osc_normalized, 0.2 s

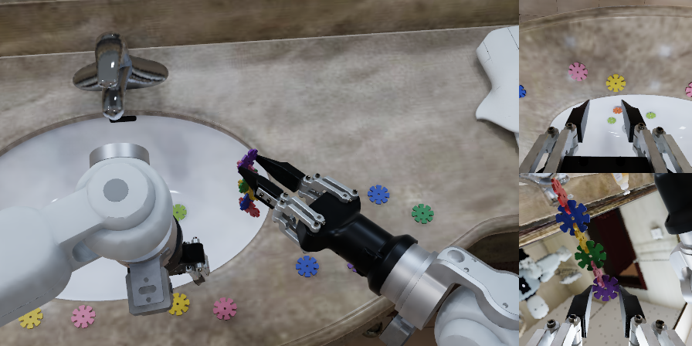R 510 -64 276, 70 71 -1, -65 65 39, 31. L 472 38 64, 12 -9 -99, -9 99 -10, 44. Camera 82 -33 963, 52 -4 -85, -8 -100 0

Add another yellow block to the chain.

[0.000, 0.000, 0.000, 0.000, 0.000, 0.000, 0.65, -0.004, -0.001, -0.054, 0.040, 0.057, 0.029, 0.14]
